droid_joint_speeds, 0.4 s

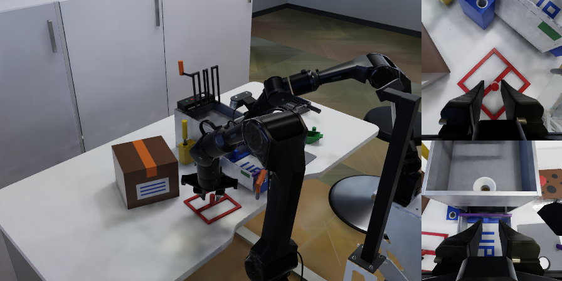R joints 43 107 -84 -26 49 58, 380 -27 101, 51 1 -86, -1 -100 -1, 30. L joints -10 90 -47 -31 37 62, 301 175 36, 24 -29 -93, -77 -64 0, 31. Camera -366 801 762, 63 -58 -52, -68 -73 0

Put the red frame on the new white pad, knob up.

[-0.38, -0.12, 0.18, 0.23, -0.05, -0.49, 0.70, 0.00, 0.00, 0.00, 0.00, 0.00, 0.00, 0.70]
